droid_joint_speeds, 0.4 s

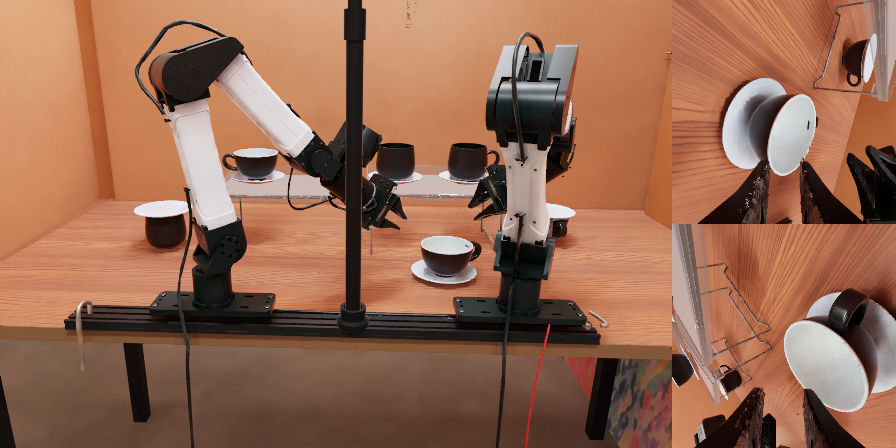R joints -24 59 33 -46 -46 37, 228 -223 143, 52 55 -65, -58 -33 -74, 22. L joints -58 79 33 11 -3 -88, 209 -65 126, 48 -65 -59, 29 -52 81, 21. Camera -806 8 443, 95 5 -31, 5 -100 0

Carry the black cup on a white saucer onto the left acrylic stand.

[-0.61, 0.58, -0.11, -0.37, -0.10, -1.34, 0.77, -0.19, 0.27, -0.19, 0.46, -0.14, -0.15, 0.77]
